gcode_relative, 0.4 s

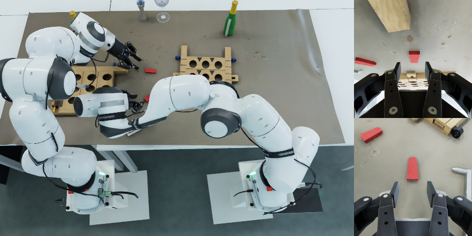R 331 175 56, 45 -50 -74, -74 -67 1, 48. L 531 188 58, -14 -66 -74, 98 -21 0, 48. Camera -228 -16 1160, 39 1 -92, -1 -100 -2

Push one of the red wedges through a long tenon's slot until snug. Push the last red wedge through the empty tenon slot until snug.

T1 G91 G1 X12.1 Y-13.0 Z-19.7 A0.0 B0.0 C0.0 S48.3
T2 G91 G1 X-2.7 Y-17.8 Z-19.5 A-0.2 B-0.2 C-0.8 S47.6
